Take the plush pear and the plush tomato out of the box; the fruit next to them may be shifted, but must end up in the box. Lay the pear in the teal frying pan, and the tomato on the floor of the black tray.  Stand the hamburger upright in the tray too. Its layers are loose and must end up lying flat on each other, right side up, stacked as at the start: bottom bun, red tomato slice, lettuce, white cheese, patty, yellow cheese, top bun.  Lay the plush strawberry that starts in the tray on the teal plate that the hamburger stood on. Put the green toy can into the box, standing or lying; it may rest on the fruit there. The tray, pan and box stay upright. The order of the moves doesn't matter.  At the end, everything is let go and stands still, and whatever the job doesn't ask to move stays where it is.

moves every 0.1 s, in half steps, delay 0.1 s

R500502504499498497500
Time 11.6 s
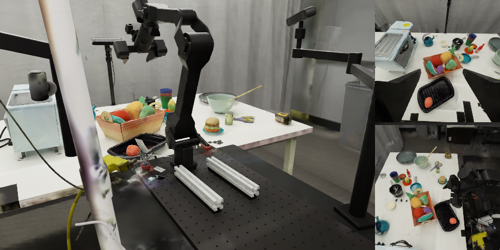C519 R455532526465565567587497548086

R496510519497496493500
R490522536493490489500
R488532556491486483500
R487544569489480479500
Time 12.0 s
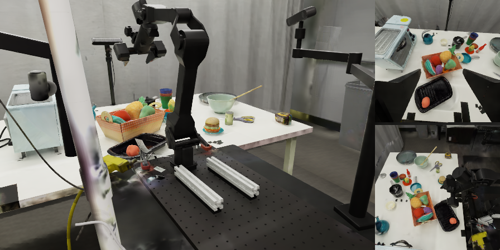C519 R454535532467570564585493552086

R489560580486478477500
R494574587482476480500
R499586591483474483500
R504596586483472485500
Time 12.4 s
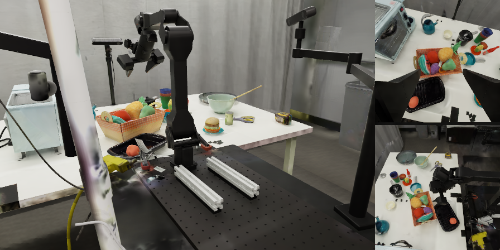C519 R452552550468582548573488568086

R510600581482472487500
R516600570483474490500
R518594560485478493500
R517584545488482497500
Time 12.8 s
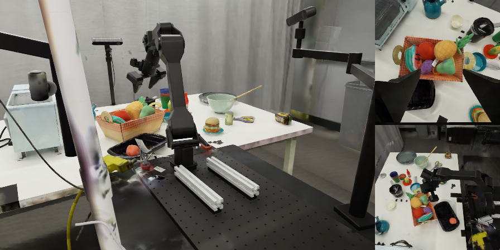C519 R455570562467589533560492580086

R515562533491486499500
R508538519496492500500
R503514507
hold
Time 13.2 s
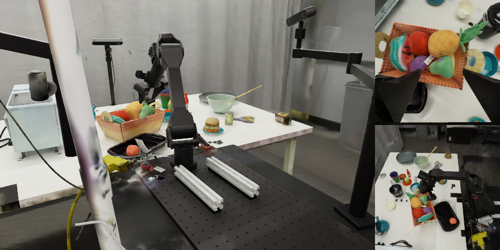C519 R457582568466590525553496585086

hold
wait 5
R496520507
R486568515
R481606519499500502500
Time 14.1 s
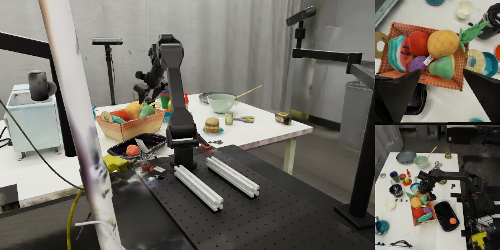C519 R457584569465590526553496585086

R484596511
R494546506
R499510502
hold
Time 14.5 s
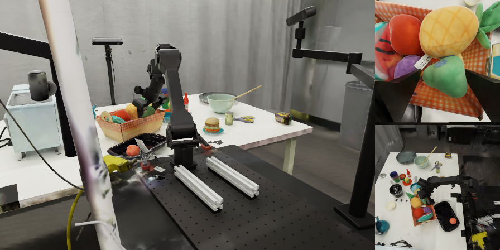C519 R454599570465590525553497585086

hold
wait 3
R498500499502500501460
R498500499500500500460
R500500500500502500461
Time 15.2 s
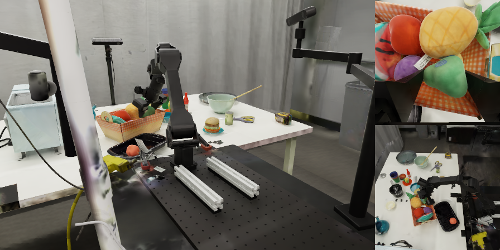C519 R454599570465590525553497585068

R500500500500502500468
R502500501500500500468
R500500500500500500468
hold
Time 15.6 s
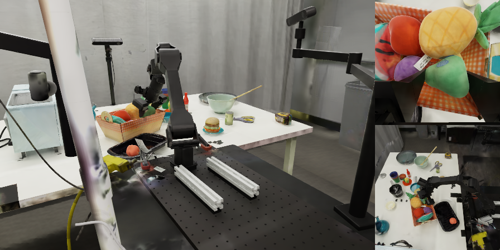C519 R454599570465590525554497584064

hold
hold
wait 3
R500488504
R502460513502500501490
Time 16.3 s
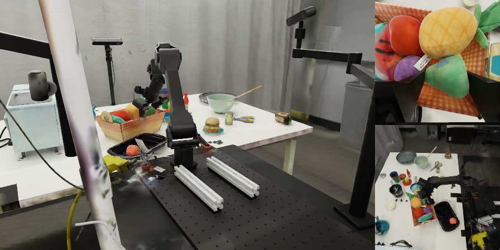C519 R454599570465590526554497584064

R507426523504500500490
R511404525506500501490
R513396522508500502490
R512412512
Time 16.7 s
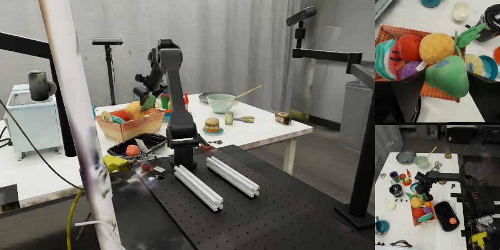C519 R456584575464589529554495584064

R510444506
R503478499
hold
hold
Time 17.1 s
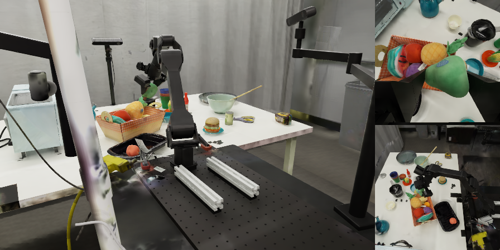C519 R457574576464588530554494584064

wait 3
R502502501502502501490
R502506508501508503490
R504504516500516504490
R508504526499524506490
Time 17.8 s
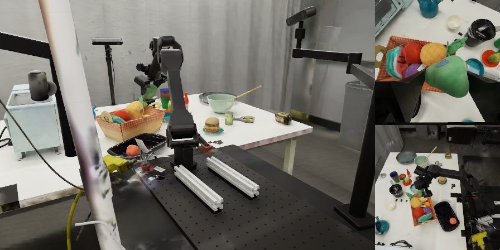C519 R457575577464588531556494582064

R513508533498530508490
R516510540498536511490
R517510545499542513490
R518512548498548515490
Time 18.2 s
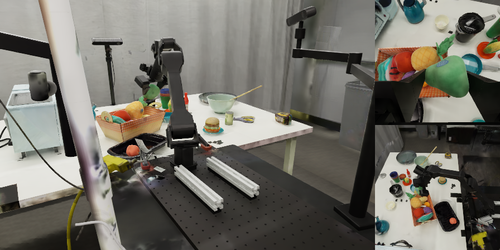C519 R459576584466586537573499568064

R520510549499550518490
R521510550499552521490
R525510552498552522490
R526512550499552525490
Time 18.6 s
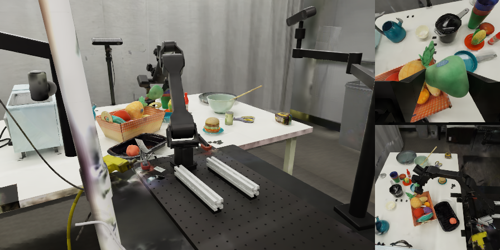C519 R464579594471583548592509539064

R524508549502550524490
R525506548503548525490
R525508543501546526490
R521504538501540526490
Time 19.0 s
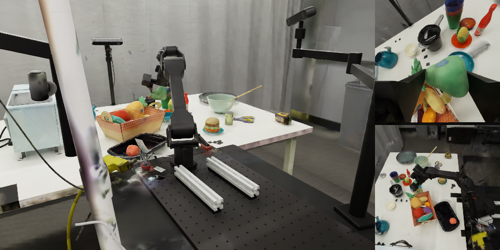C519 R470582605477578558596527501064

R522502534503536523490
R519502530504532521490
R514502523501526517490
R513502517502518513490
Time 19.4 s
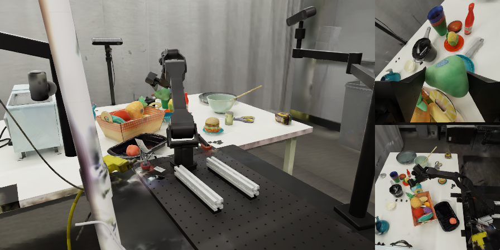C519 R474583611480575563590539482064

R505498510503510507490
R503498507
hold
hold
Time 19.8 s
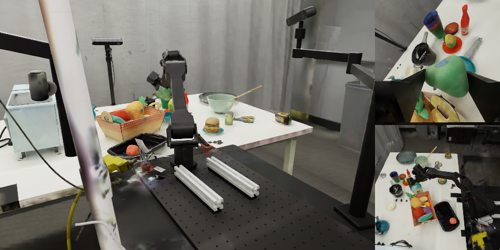C519 R475583613481573565587543477064

hold
R502496501
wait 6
R501514505
R507548520503500502490
R509590531506500501490
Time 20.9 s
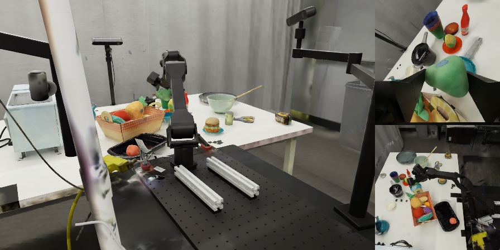C519 R475584614481573566587543477064

R514612534506500501490
R514608527506500501490
R509572517
R503530507
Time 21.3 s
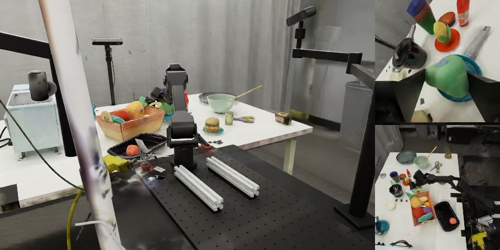C519 R478606619481570569586545478064

hold
R496496500
hold
hold
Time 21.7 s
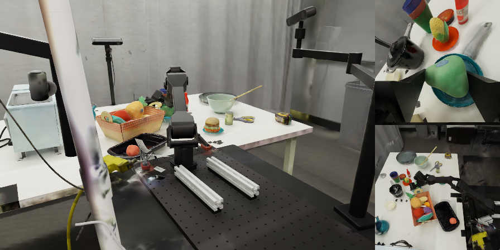C519 R478607619481570569586545478064

hold
hold
R500500500501500498522
R498500499501500498522
R500500500500500500521
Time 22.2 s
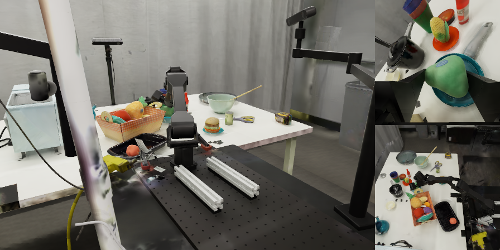C519 R478607619481570569587545479075

hold
hold
hold
hold
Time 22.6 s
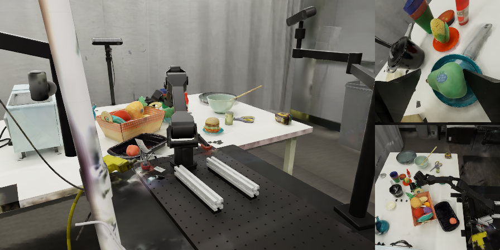C519 R478606619481569569587545479086

hold
hold
hold
hold
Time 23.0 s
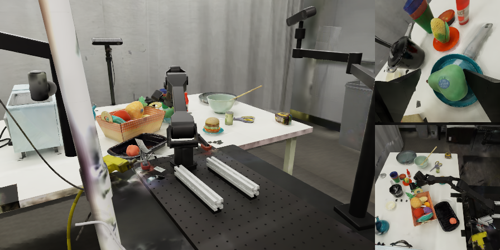C519 R478606619481569569587545479086

hold
R510456495
R526376480
R526350472
R517410483
